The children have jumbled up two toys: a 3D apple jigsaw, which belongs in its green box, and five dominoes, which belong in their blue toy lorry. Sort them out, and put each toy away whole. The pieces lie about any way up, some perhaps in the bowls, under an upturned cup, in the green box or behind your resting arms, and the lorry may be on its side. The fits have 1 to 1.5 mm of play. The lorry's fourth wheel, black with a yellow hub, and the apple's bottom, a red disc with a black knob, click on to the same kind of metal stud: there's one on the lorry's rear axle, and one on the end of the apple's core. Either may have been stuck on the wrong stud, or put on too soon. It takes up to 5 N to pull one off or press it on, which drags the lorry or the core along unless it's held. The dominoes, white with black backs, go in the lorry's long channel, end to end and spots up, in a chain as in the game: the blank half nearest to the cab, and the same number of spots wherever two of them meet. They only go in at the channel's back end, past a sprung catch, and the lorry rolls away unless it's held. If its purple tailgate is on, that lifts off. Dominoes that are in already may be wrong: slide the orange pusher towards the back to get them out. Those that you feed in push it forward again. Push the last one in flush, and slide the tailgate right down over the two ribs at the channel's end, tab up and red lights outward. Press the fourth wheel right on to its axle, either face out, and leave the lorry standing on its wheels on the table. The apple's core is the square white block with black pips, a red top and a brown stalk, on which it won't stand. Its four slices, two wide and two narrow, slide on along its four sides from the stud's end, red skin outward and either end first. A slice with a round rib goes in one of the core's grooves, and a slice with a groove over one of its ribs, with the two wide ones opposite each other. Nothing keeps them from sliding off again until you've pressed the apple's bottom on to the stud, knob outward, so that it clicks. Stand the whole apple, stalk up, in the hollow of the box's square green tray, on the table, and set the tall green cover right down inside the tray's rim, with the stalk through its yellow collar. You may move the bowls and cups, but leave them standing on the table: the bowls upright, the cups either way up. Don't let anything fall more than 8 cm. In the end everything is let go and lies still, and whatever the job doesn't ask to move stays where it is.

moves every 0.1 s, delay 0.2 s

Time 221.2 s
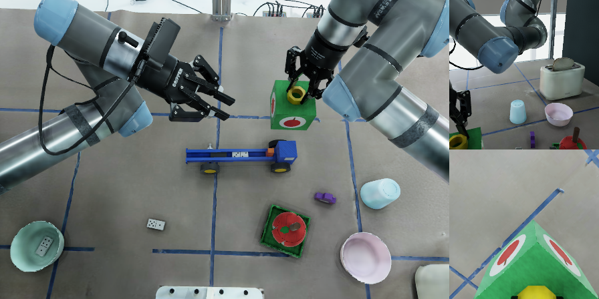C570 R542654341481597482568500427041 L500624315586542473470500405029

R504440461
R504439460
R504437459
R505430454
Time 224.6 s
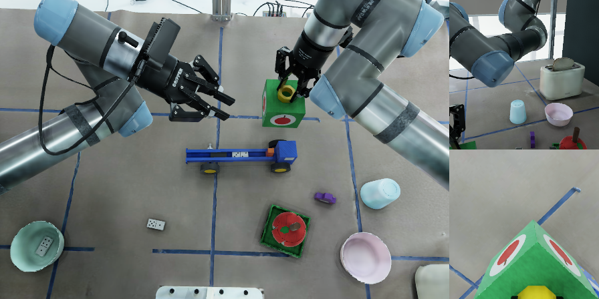C570 R537661346481597483568500427041 L500624315586542473470500405029

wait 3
R501481494
R501464488
R501450476
R502440468
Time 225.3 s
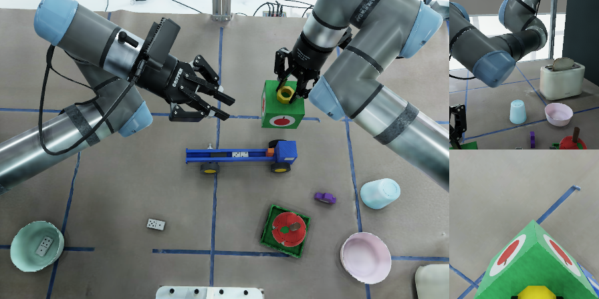C570 R536661345481597482568500427041 L500624315586542473470500405029

R502437460
R502435455
R502435452
R501435451
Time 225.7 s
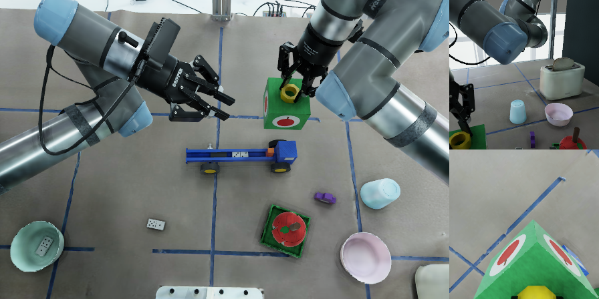C570 R536648338481597482568500427041 L500624315586542473470500405029

R501435451
R501435451
R502451463
R501466475
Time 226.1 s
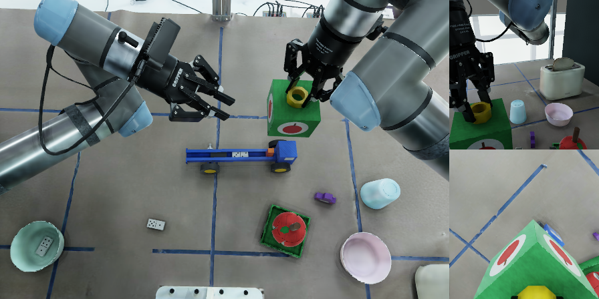C570 R536632326481597482568500427041 L500624315586542473470500405029

R501480486
R501490494
R500494498
R500497500
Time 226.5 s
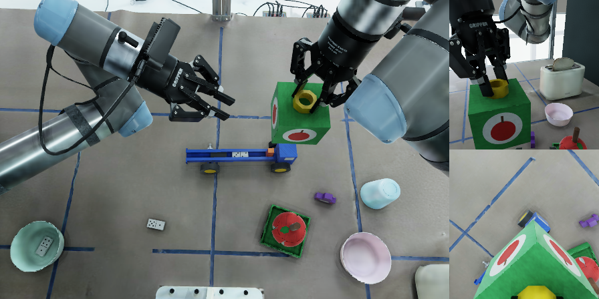C570 R536623319481597482568500427041 L500624315586542473470500405029

hold
hold
R500501502
R500502501
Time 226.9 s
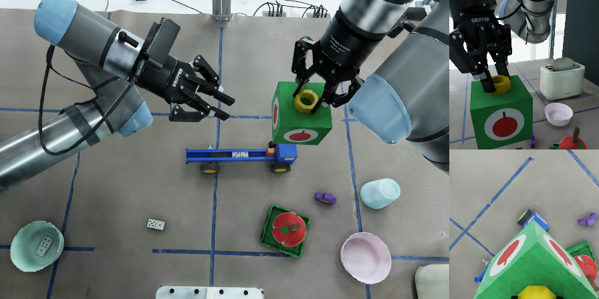C570 R536621318481597482568500427041 L500624315586542473470500405029

R500502501
R500502501
hold
hold
hold
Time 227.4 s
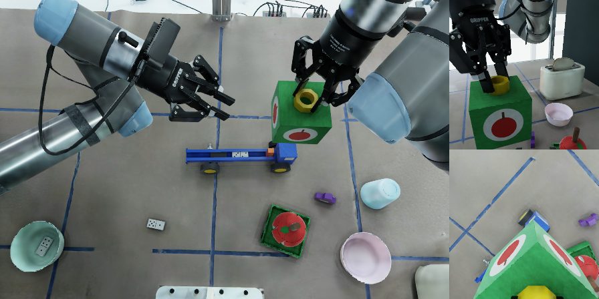C570 R536621319481597483568500427041 L500624315586542473470500405029

R500503495
R501511484500502499490
R502522466500504498490
R503533446500507497490
R504540427501510497490
R506542412501513498490
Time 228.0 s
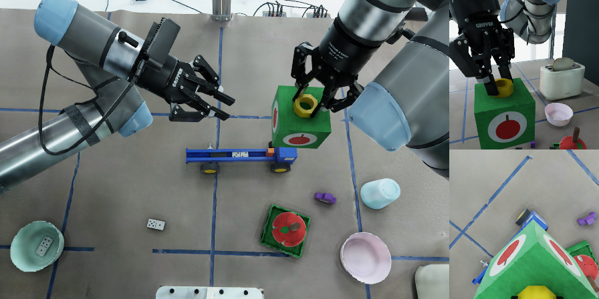C570 R536624316482597483567499426041 L500624315586542473470500405029

R507538402501516499490
R509530398501517500490
R509519400500518502490
R509509408500517503490
